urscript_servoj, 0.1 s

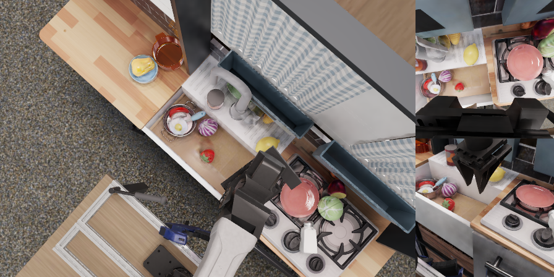R joints 10 87 60 -48 6 19, 270 44 73, 26 -6 -96, -17 -99 2, 41. Camera 267 143 879, 6 6 -100, 67 -74 0
servoj([0.1755, 1.5241, 1.0416, -0.8362, 0.1048, 0.3310])
rq_move(113)

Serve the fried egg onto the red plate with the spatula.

servoj([0.2993, 1.5070, 1.0016, -0.7466, 0.1895, 0.5258])
